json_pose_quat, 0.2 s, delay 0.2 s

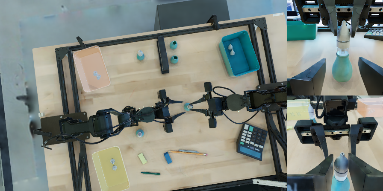R 13 -75 96, 5 92 -38, 100 -5 0, 18. L 13 -32 61, 2 -99 -11, -100 -2 -2, 42. Camera 34 131 1009, 6 -1 -100, -15 -99 0
{"right": {"position": [0.013, -0.075, 0.096], "rotation": [0.383, -0.600, -0.573, -0.406], "gripper": 0.018}, "left": {"position": [0.013, -0.032, 0.061], "rotation": [0.462, 0.528, -0.525, 0.482], "gripper": 0.042}}

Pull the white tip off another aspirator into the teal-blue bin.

{"right": {"gripper": 0.005}, "left": {"position": [0.013, -0.066, 0.059], "rotation": [0.462, 0.528, -0.526, 0.481]}}
